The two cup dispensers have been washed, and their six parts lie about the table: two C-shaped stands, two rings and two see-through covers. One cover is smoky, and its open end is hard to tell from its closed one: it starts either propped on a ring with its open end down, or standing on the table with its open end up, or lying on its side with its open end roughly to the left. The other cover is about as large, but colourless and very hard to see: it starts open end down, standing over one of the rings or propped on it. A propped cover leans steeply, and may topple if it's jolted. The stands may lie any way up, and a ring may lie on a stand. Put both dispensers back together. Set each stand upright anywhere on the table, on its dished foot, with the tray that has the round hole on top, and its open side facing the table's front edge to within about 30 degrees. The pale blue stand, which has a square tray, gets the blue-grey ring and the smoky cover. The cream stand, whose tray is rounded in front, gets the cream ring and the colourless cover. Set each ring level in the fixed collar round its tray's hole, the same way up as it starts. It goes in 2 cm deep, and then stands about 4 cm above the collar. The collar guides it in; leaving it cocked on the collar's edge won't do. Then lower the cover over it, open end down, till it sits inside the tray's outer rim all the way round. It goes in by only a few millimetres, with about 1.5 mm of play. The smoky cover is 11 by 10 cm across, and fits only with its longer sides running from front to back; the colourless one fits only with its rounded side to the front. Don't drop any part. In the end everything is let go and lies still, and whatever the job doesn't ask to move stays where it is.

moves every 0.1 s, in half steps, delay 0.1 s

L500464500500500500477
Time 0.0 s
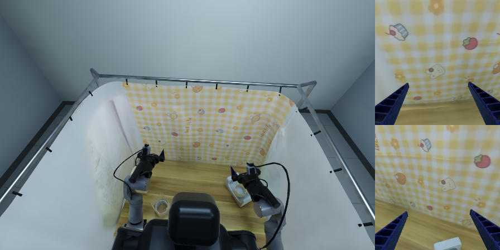C549 R582733373477527593597499525104e599744252 L452734403519527594598496482099e434755292

L502426500500500500477
L500400502504500500487e454458569
L500404502e448450568
L500408500
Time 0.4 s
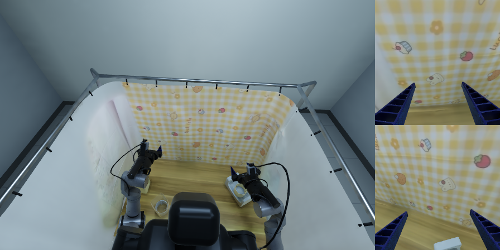C549 R582733373477527593597499525104e599744252 L451719403519527594598495482081e430750301

L504406500
L500440502
L500478502
hold
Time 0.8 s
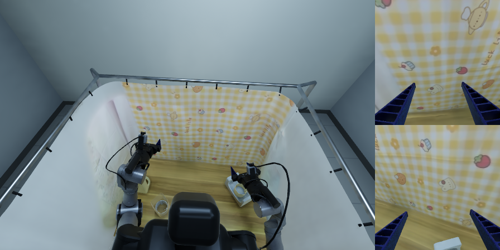C549 R582733373477527593597499525104e599744252 L452707403519526595598496481081e427743310

hold
L502502500e498498502
L510504499498502498500e498496502
L522508501494504494500e498494506
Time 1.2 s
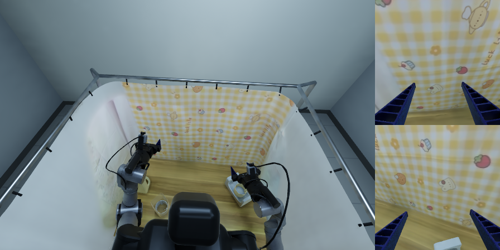C549 R582733373477527593597499525104e599744252 L452708403520527594598495481081e427743310

L534514500491504493500e499492508
L544518499489506491500e497490510
L554526498485508491500e497488512
L558530496483506489500e495486514
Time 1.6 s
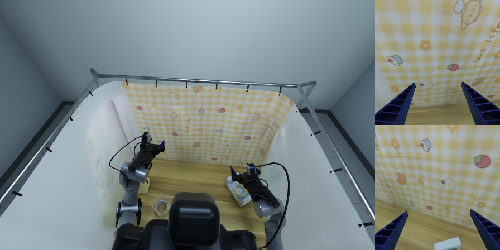C549 R582733373477527593597499525104e599744252 L461711403525533591597486478081e426741312

L564538494479506487500e495484514
L563544490477506487500e495482516
L563550486473502490500e495482516
L561558482471500490500e495478516
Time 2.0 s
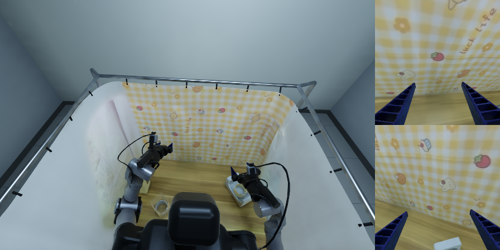C549 R582733373477527593597499525104e599744252 L475722400532547582594470481081e425737315

L557564480469498490500e493478516
L547572477465494492500e493478516
L540576471466492494500e493476516
L530580470466486496500e491476515
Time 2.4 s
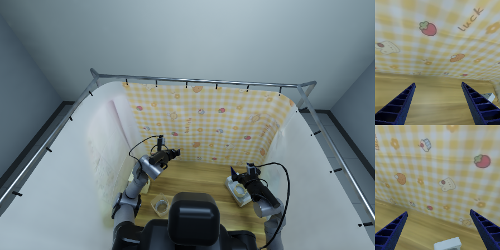C549 R582733373477527593597499525104e599744252 L484735396532561572592461492081e424733318

L516584467464482498500e491474515
L506584466464478500500e491474515
L492586466464474504500e493474514
L480586465466470506500e493474512
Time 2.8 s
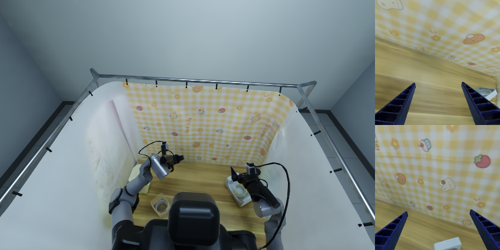C549 R582733373477527593597499525104e599744252 L485754388520581556589462523081e421727321

L466582466468464508500e489474511
L454578465471462510500e489474511
L444570468475460514500e489474511
L436566468479458515500e491474509
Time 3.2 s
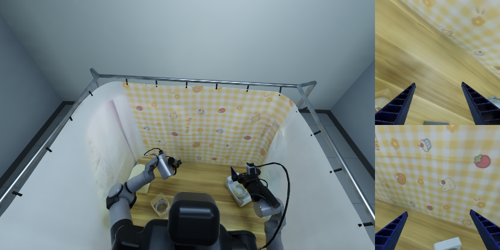C549 R582733373477527593597499525104e599744252 L477768381503591542581473552081e420722323

L432558468481458515500e491476509
L424552469483456517500e490476507
L422542473487456517500e490476507
L420536473491458519500e490478505
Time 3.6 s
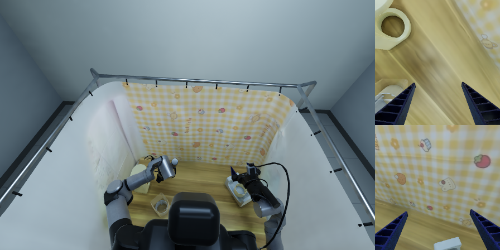C549 R582733373477527593597499525104e599744252 L460780374478594527558491581081e418717325

L420528475493458518500e492480505
L426522477495460518500e492480505
L431516481497464516500e492482503
L435512480499468516500e492484501
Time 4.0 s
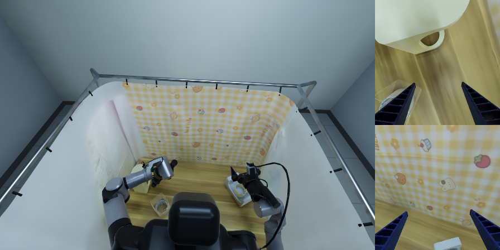C549 R582733373477527593597499525104e599744252 L445785369461591515533499594081e416713326

L441508482499472514500e492486501
L451506485499478512500e494488500
L461504489501480510500e496492500
L471502492501486508500e498494500
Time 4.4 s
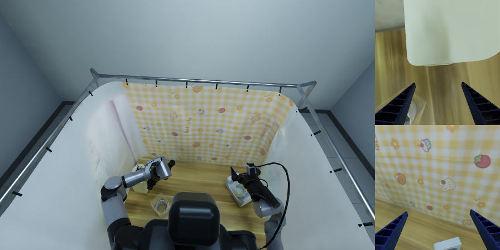C549 R582733373477527593597499525104e599744252 L436786367453588508518500598081e415711326

L484500495500494506500e498496500
L492500499e498498500
hold
hold
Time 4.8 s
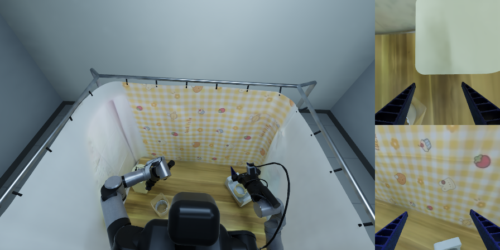C549 R582733373477527593597499525104e599744252 L434786366451587507515501599081e415711326

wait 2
L490524495
L479548489
L471556490
L474544498e490492497
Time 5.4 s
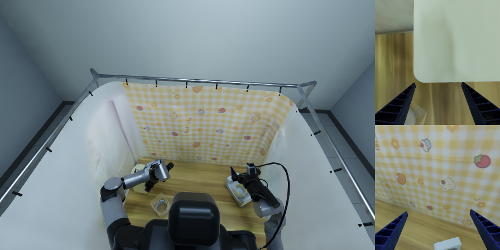C549 R582733373477527593597499525104e599744252 L431794365451587507516501599081e413712325

L480530501e494482502
L482522503
L486522501
L488522499
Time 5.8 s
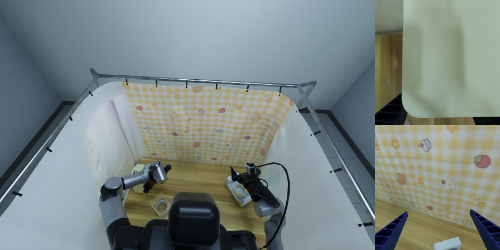C549 R582733373477527593597499525104e599744252 L427799366450587507515500599081e413712324

L490518499
L494514498e498490502
L496512498e500490504
L492510503
